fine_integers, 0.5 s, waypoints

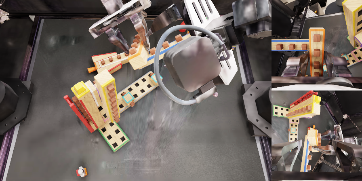R -33 -39 416, 23 62 -75, 58 54 62, 61. L 47 -6 295, -52 -52 -68, -21 85 -49, 31. Camera -254 2 729, 41 0 -91, 1 -100 0
-3291,-3890,41565,-10320,-27501,-11049,6130,4668,-569,29501,716,-24423,7309,3097

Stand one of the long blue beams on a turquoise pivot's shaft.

-3105,-2688,39365,-9990,-27599,-11284,6128,1870,-802,32701,240,-23689,7710,0
